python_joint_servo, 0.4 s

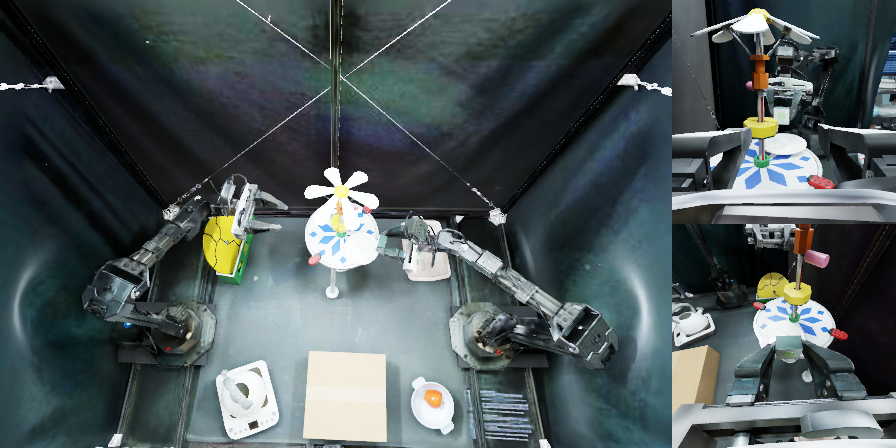R joints -47 -27 40 71 31 -82, 200 -131 289, 23 89 -38, 97 -24 2, 35. L joints 68 -7 28 -99 79 112, 244 139 353, -18 -98 8, -98 18 1, 54. Camera -204 -2 1250, 43 0 -90, 1 -100 1
right.servo_j([-0.826, -0.468, 0.704, 1.238, 0.547, -1.428])
right.gripper.move(0.035)
left.servo_j([1.186, -0.116, 0.488, -1.732, 1.385, 1.957])
left.gripper.move(0.054)

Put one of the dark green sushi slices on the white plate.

right.servo_j([-0.759, -0.351, 0.633, 1.319, 0.587, -1.549])
right.gripper.move(0.000)
left.gripper.move(0.055)
